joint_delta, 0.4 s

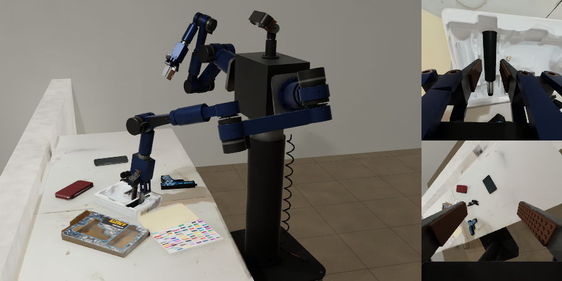R joints 97 -61 -153 -69 -146 -98, 252 -509 384, 55 8 -83, -51 -75 -41, 75. L joints 4 88 -41 85 -62 95, 534 32 42, 16 -12 -98, 52 -83 19, 30. Torso joints 60. Base. Head -8 55. Camera 848 1596 853, -35 -87 -34, -93 37 0

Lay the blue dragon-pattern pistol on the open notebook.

L493493485496497488500 B500500500 E500499
